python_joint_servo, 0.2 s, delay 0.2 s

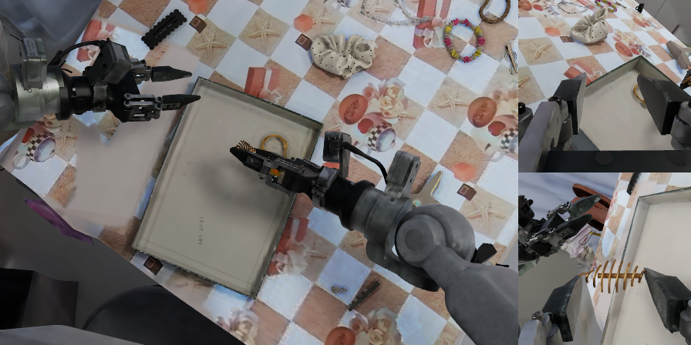R joints -44 36 -31 100 97 -17 -17, 357 12 115, 26 90 -34, 30 -41 -86, 56. L joints 39 -29 30 -93 -61 -1 30, 434 118 115, 40 -83 -40, -78 -53 33, 44. Camera 145 -57 1107, 19 4 -98, 23 -97 0
right.servo_j([-0.769, 0.623, -0.547, 1.749, 1.686, -0.289, -0.303])
right.gripper.move(0.056)
left.servo_j([0.677, -0.510, 0.521, -1.618, -1.066, -0.024, 0.526])
left.gripper.move(0.044)

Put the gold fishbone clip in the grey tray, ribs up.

right.servo_j([-0.706, 0.655, -0.563, 1.855, 1.490, -0.375, -0.056])
right.gripper.move(0.045)
left.servo_j([0.608, -0.502, 0.521, -1.646, -1.034, 0.172, 0.386])
left.gripper.move(0.045)
